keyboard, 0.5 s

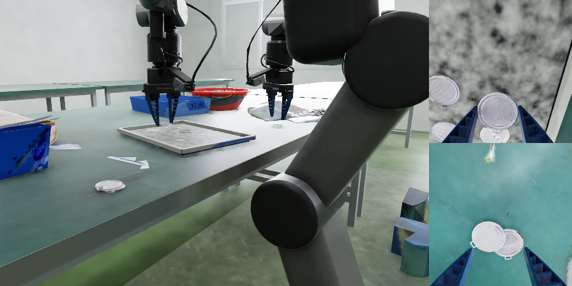R 206 150 1054, -1 100 5, -42 -5 91, 55. L -140 143 890, 0 100 1, -70 0 -71, 41. Camera 191, 0 23 97, 100 0 0

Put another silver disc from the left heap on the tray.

R> f14 s8 i1 e16 j1 L> f9 x6
